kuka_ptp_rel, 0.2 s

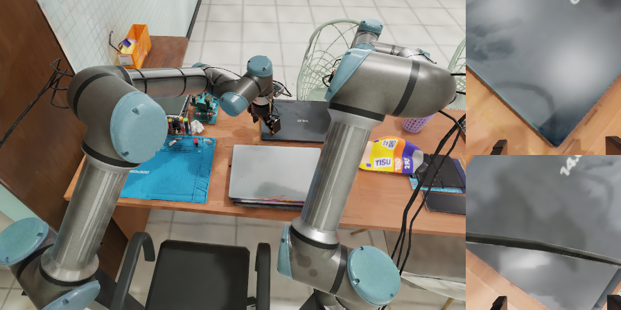R joints 74 -49 71 -108 -87 36, 737 -462 79, -5 6 -100, 79 61 0, 87. L joints -125 -133 -74 -53 89 -171, 563 -161 68, 13 -12 -98, -69 -72 0, 86. Camera -219 -116 887, 61 6 -79, 9 -100 0

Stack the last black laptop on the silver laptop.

R: PTP_REL {A1 0.16, A2 2.56, A3 -4.17, A4 1.92, A5 -0.23, A6 -2.17}
R: GRIP(87.5)
L: PTP_REL {A1 0.04, A2 0.01, A3 0.05, A4 -0.17, A5 -0.08, A6 0.09}
L: GRIP(85.9)
